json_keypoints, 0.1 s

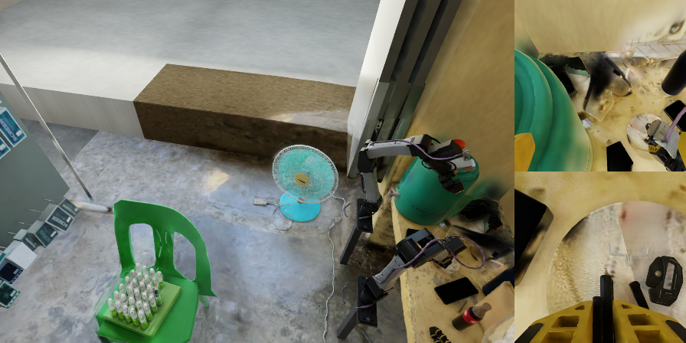R 322 36 36, 35 51 -79, 81 -59 -2, 13. L 272 178 404, 83 1 -56, 0 -100 -2, 94. Camera -363 -806 1328, -15 67 -73, 98 22 0
{"right": {"points": [280.0, -24.5, 130.8, 308.8, 46.0, 36.7, 335.2, 26.7, 36.0]}, "left": {"points": [173.2, 176.5, 472.0, 272.4, 120.6, 403.4, 272.2, 235.0, 405.2]}}

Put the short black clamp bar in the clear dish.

{"right": {"points": [283.4, -25.1, 132.5, 320.4, 41.2, 39.1, 336.4, 29.1, 39.0]}, "left": {"points": [173.2, 176.5, 472.1, 272.5, 120.7, 403.6, 272.1, 235.1, 405.4]}}
